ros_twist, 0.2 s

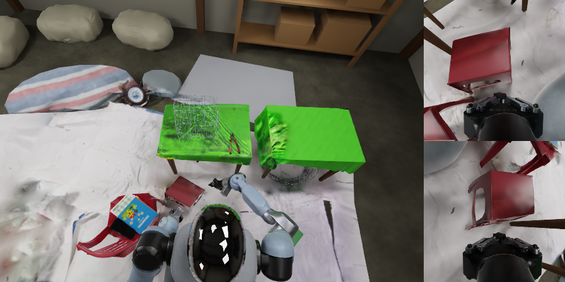R 421 47 300, 14 59 -79, 45 68 59, 0. L 225 230 301, 40 -2 -92, -54 -81 -22, 0. Camera -4 18 1773, 47 2 -88, 7 -100 1

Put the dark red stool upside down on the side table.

right_twist: {linear: {x: 0.000, y: -0.002, z: 0.000}, angular: {x: 0.00, y: 0.00, z: -0.01}}
right_gripper: {position: 0.000}
left_twist: {linear: {x: 0.000, y: -0.001, z: -0.007}, angular: {x: 0.00, y: 0.00, z: 0.00}}
left_gripper: {position: 0.000}
